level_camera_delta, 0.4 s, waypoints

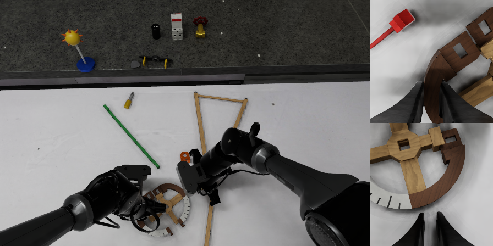R 15 697 178, -47 87 -17, -35 -1 94, 8. L -122 689 111, 0 100 2, 100 0 -3, 14. Camera 710, 0 88 48, 100 0 0

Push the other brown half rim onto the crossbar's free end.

R500500500500501499499 L500504500500499500486
